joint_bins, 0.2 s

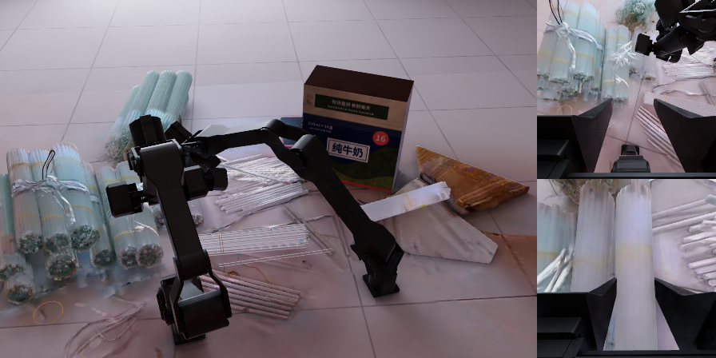R joints 44 135 109 -36 9 46, 427 152 32, 45 21 -87, -3 -97 -25, 42. L joints 6 40 62 -76 0 1, 161 235 230, 58 5 -81, 8 -100 0, 59. Camera -703 251 945, 75 -22 -62, -28 -96 0

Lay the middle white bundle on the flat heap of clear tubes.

126 120 128 120 128 126 71 128 128 128 128 128 128 177
